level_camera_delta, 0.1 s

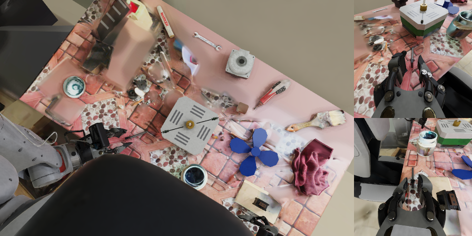R 176 1039 -145, -83 35 44, 47 0 88, 26. L -154 1041 97, 87 35 35, 37 0 -93, 26. Camera 1078, 0 99 15, 100 0 0

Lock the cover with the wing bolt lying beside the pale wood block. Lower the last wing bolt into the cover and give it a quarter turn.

R498511499500500500474 L499510501500501500474
